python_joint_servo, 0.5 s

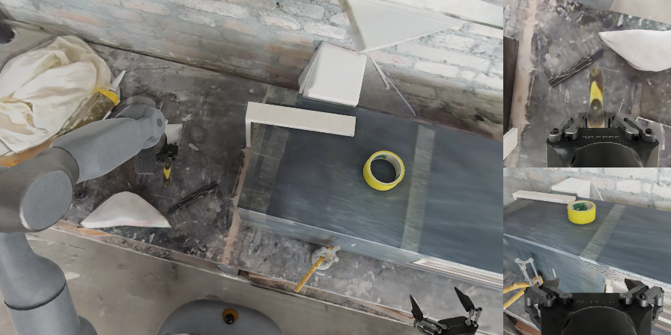R joints -142 47 110 120 54 -31 -50, 302 -464 285, 75 32 -58, 38 -92 -1, 102. L joints 111 78 -35 -96 -10 -34 18, 498 234 173, 6 -2 -100, -20 98 -3, 26. Camera 177 -73 1327, 29 7 -95, 22 -97 0
right.servo_j([-2.473, 0.829, 1.923, 2.100, 0.942, -0.543, -0.870])
right.gripper.move(0.102)
left.servo_j([1.941, 1.355, -0.610, -1.672, -0.178, -0.601, 0.319])
left.gripper.move(0.026)

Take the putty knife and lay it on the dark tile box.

left.servo_j([1.945, 1.316, -0.748, -1.604, -0.518, -0.584, 0.620])
left.gripper.move(0.000)
